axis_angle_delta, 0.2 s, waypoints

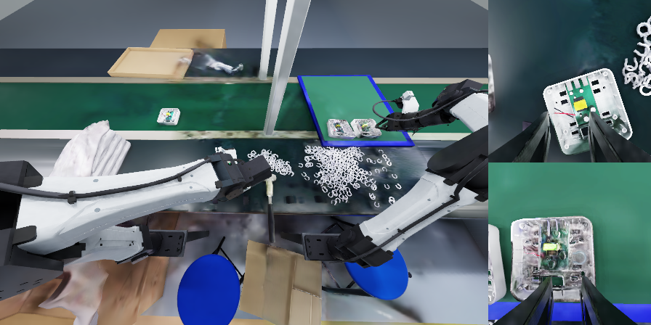R 469 -596 84, 50 6 -87, 2 -100 -6, 27. L 220 59 84, 41 16 -90, 22 -97 -7, 38. Camera 57 -5 562, 42 2 -91, 2 -100 -1

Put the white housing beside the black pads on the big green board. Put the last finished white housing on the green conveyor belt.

right position: -2.4 7.3 3.2; rotation: -0.36 -0.60 0.71 5.7; gripper: 2.8
left position: -0.1 2.9 0.8; rotation: -0.12 -0.06 -0.99 22.6; gripper: 4.2
